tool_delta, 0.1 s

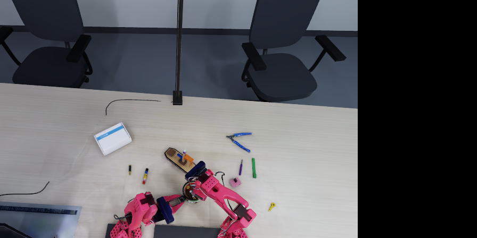R 109 817 207, 11 99 -10, 57 2 82, 7. L 27 860 213, 80 43 42, 46 0 -89, 19. Camera 878, 2 82 57, 100 -3 0

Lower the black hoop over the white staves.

R497502502500499500493 L500500500500500500481
